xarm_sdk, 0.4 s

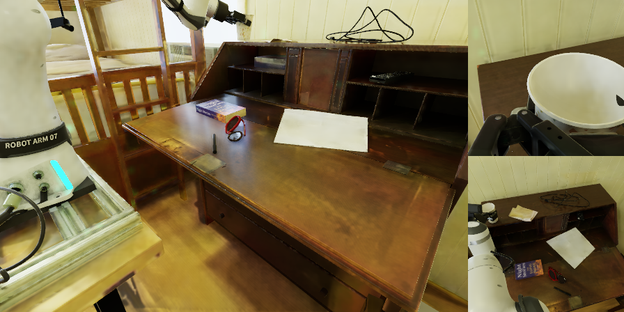R 903 174 315, 85 -37 -38, -39 -92 1, 79. Camera -37 -623 299, 63 61 -49, 68 -73 -3
arm.set_servo_cartesian([903.3, 174.4, 315.5, 178.6, -67.9, -21.9])
arm.set_gripper_position(766)

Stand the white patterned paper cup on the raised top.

arm.set_servo_cartesian([899.5, 184.3, 306.8, 180.9, -67.8, -23.2])
arm.set_gripper_position(770)
